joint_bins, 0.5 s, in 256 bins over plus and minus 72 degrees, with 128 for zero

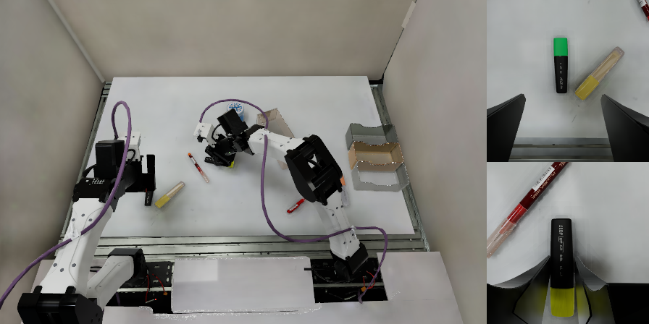R joints 39 130 96 -18 -25 -26, 384 82 19, 16 66 -73, 96 -26 -3, 25. L joints -3 54 45 -41 -1 0, 246 299 146, 65 0 -76, -2 -100 -2, 81. Camera -158 -5 929, 50 -1 -86, -2 -100 0

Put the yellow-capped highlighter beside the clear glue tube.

118 88 97 125 145 149 28 107 164 143 155 121 122 254
